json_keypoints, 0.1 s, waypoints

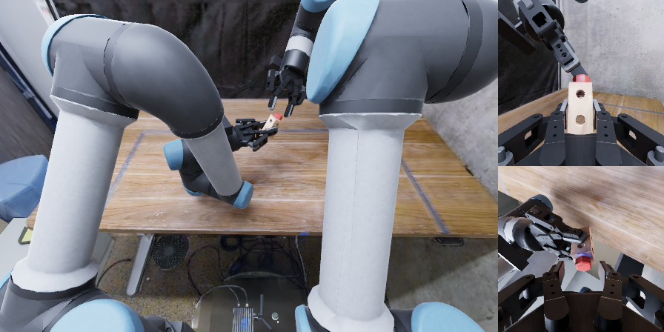R 548 -54 256, -69 31 -66, 9 -86 -50, 46. L 523 -23 205, 42 -91 0, -91 -42 0, 28. Camera -39 28 630, 69 1 -72, 1 -100 -1
{"right": {"points": [630.5, -91.8, 334.5, 545.1, -26.0, 272.3, 550.8, -83.0, 239.3]}, "left": {"points": [472.7, 86.2, 204.7, 501.5, -32.8, 204.6, 545.1, -12.5, 204.7]}}

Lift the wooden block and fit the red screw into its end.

{"right": {"points": [615.1, -97.1, 344.8, 541.3, -26.8, 273.4, 550.3, -82.9, 239.5]}, "left": {"points": [472.2, 85.9, 204.5, 514.0, -27.0, 204.4, 532.1, -18.5, 204.4]}}
